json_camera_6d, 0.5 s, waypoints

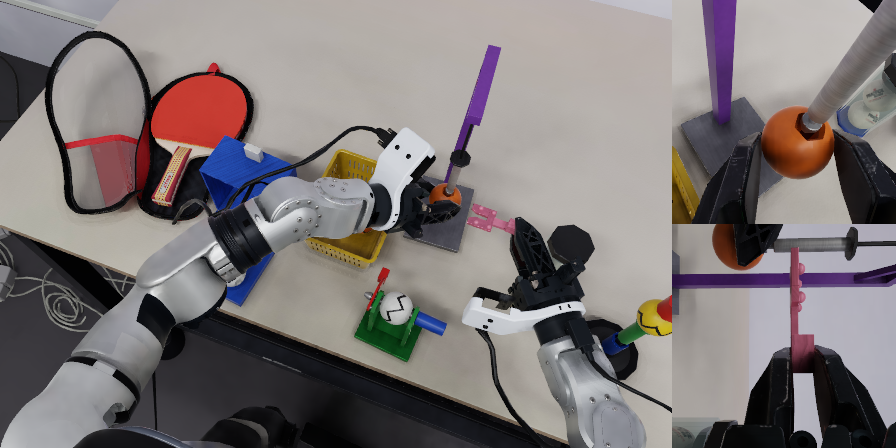R 206 7 597, -20 -86 47, 0 -48 -88, 12. L 133 -31 665, 81 -10 58, 52 58 -63, 39. Camera 687, 0 -48 -88
{"right": {"position": [0.206, 0.007, 0.597], "rotation": [-0.980, 0.172, -0.097, 0.002, -0.481, -0.877], "gripper": 0.012}, "left": {"position": [0.133, -0.031, 0.665], "rotation": [0.278, -0.811, -0.515, 0.523, 0.577, -0.627], "gripper": 0.039}}

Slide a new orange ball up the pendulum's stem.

{"right": {"position": [0.206, 0.007, 0.597], "rotation": [-0.980, 0.172, -0.097, 0.002, -0.482, -0.876], "gripper": 0.000}, "left": {"position": [0.133, -0.054, 0.622], "rotation": [0.281, -0.821, -0.496, 0.523, 0.565, -0.638], "gripper": 0.033}}
